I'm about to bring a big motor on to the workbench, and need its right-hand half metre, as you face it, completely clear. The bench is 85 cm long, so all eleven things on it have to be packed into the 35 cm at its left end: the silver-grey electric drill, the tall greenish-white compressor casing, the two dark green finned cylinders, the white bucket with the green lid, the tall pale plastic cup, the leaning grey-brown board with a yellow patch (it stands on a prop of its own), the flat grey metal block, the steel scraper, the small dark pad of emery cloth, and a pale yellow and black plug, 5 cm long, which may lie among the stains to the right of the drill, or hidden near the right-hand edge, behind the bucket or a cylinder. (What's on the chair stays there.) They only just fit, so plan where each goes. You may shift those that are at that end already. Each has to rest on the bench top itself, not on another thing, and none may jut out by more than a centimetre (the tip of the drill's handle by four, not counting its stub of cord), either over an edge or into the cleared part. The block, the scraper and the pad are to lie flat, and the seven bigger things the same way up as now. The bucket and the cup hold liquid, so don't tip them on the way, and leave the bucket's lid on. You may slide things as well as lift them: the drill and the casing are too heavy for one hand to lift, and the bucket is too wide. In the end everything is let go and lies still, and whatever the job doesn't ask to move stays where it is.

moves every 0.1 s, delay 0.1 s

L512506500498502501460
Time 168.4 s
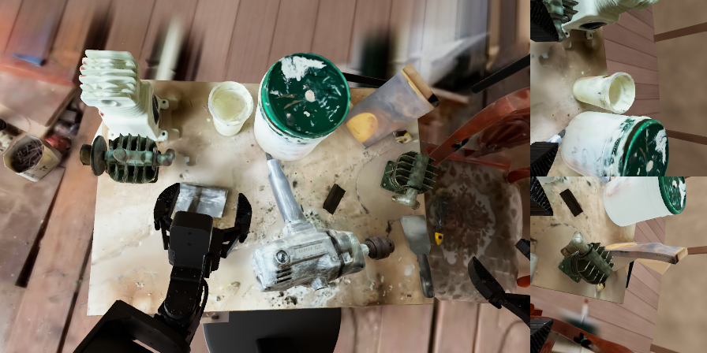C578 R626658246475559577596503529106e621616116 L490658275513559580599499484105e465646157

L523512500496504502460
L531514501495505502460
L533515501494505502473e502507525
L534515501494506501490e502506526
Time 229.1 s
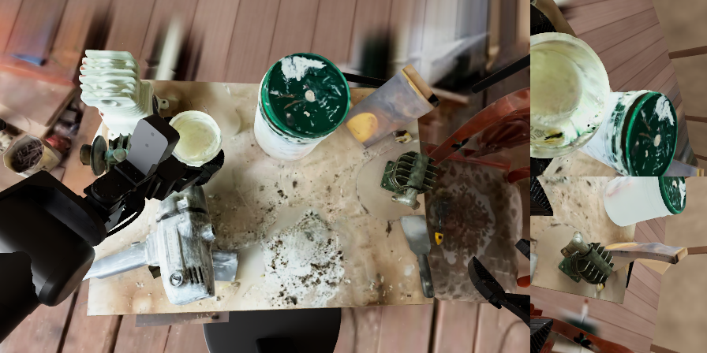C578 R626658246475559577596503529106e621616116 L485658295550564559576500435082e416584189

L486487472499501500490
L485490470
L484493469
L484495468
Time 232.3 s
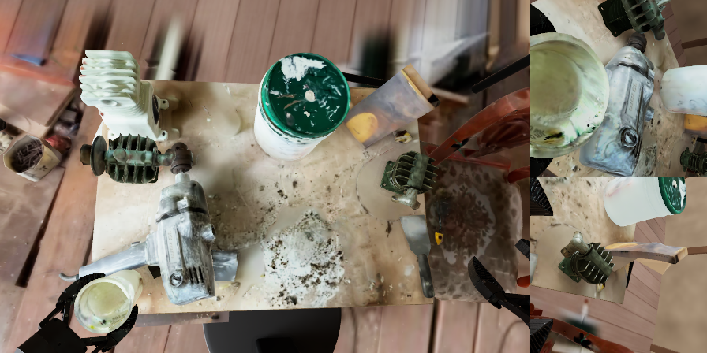C578 R626658246475559577596503529106e621616116 L446685225553564556573500432082e416568167

L499510497
L499509497
L499509496
L498509496
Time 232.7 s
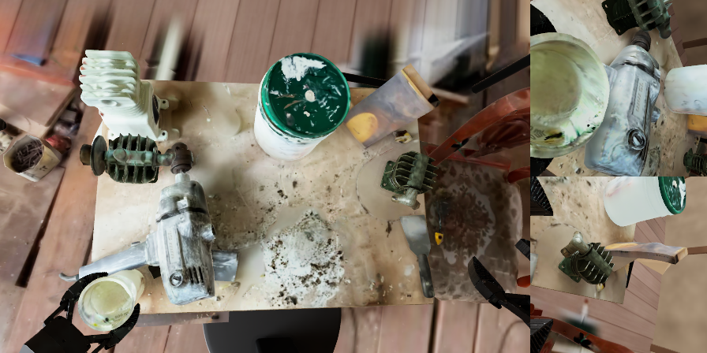C578 R626658246475559577596503529106e621616116 L446688225553564556573500432082e416571169

L498507496
L498505497
L498505497
L498504497499500500523
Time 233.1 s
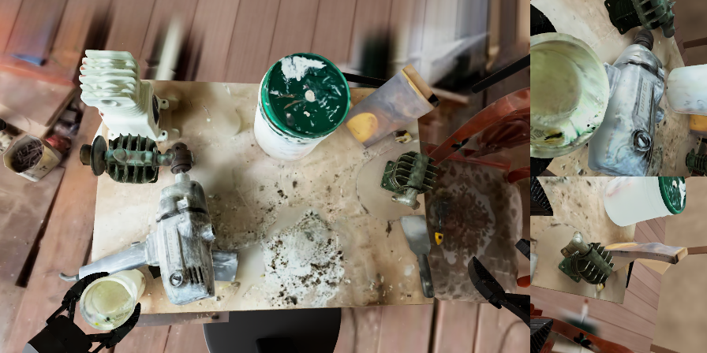C578 R626658246475559577596503529106e621616116 L446690225553564556573500431082e415573169

L498503496499500500523
L498502496499500501521
L498504495498500501511
L498504495
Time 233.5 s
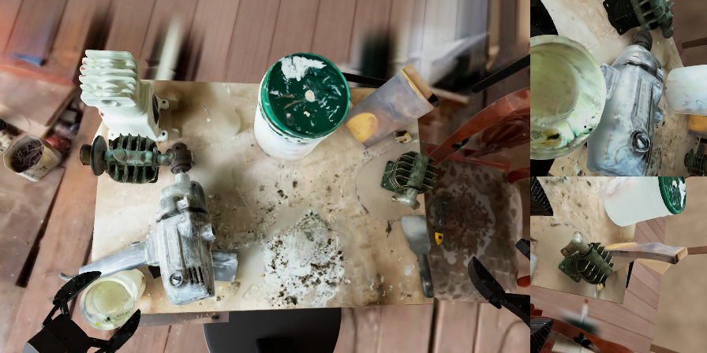C578 R626658246475559577596503529106e621616116 L446689226553563557573500432105e415573170

L498504494
L499504495
L499503497
L500502497
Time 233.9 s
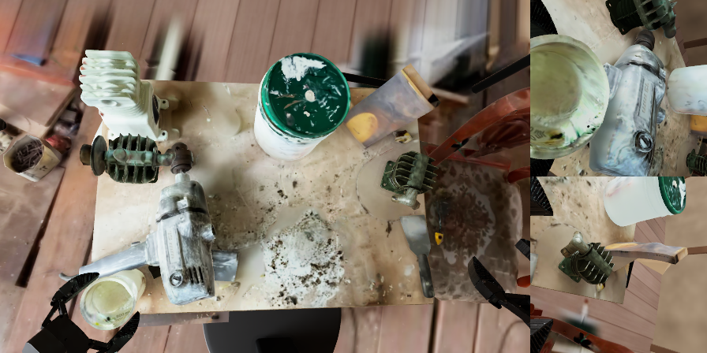C578 R626658246475559577596503529106e621616116 L446690225553564556573500432105e415573170

L500501498
hold
hold
hold
L500500500500500500460
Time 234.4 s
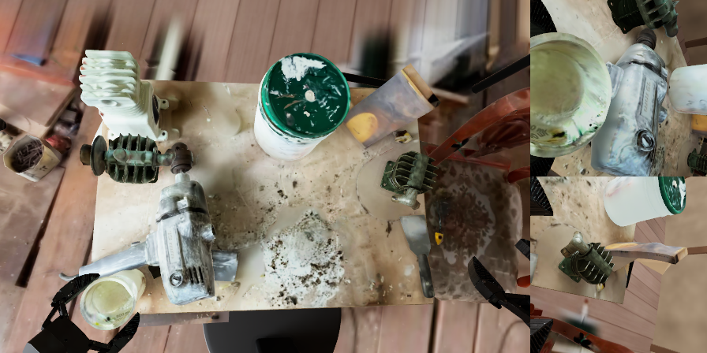C578 R626658246475559577596503529106e621616116 L446691224553564556573499432105e415573170

L500500500500500500460
L500500500500500500460
L500500500500500500460
L500500500500500500460
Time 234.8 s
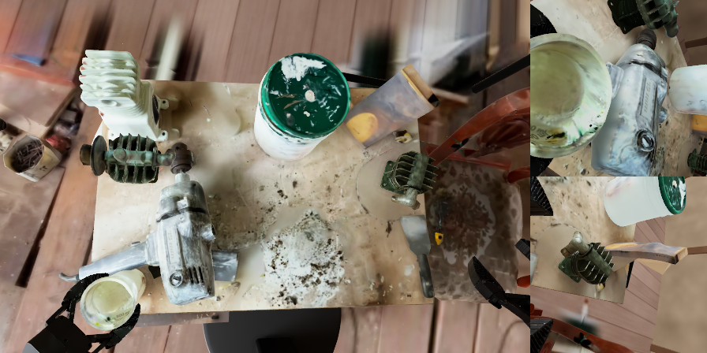C578 R626658246475559577596503529106e621616116 L446691224553564556573499432082e415573170

L500500500500500500460
L500500500500500500460
L500497497
L500494494
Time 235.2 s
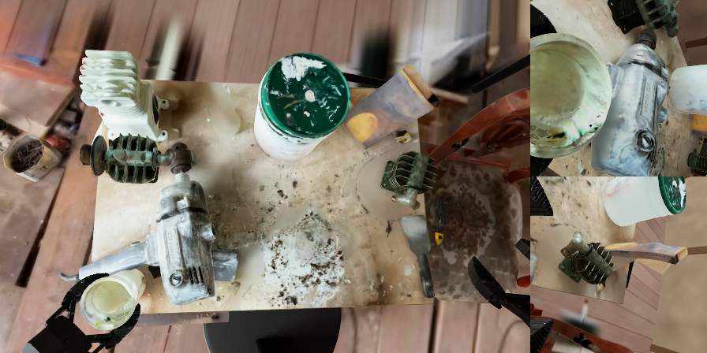C578 R626658246475559577596503529106e621616116 L446690224553565555573499431082e415573169

L501497495
L502501499
L501502501
L500500502501500500523
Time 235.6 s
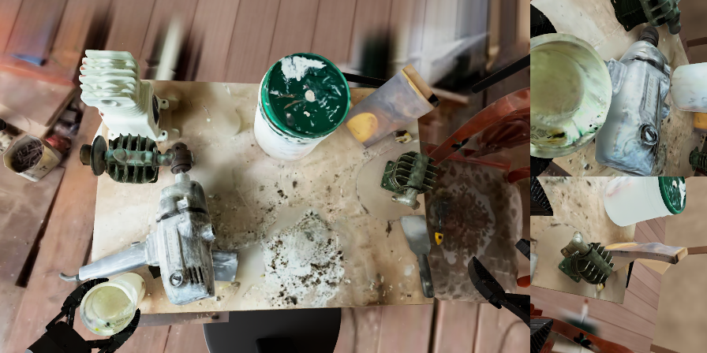C578 R626658246475559577596503529106e621616116 L446691222553565555573499431082e415573169

L500500502501500500523
L500500502501500500521
L499500501500500500512
hold
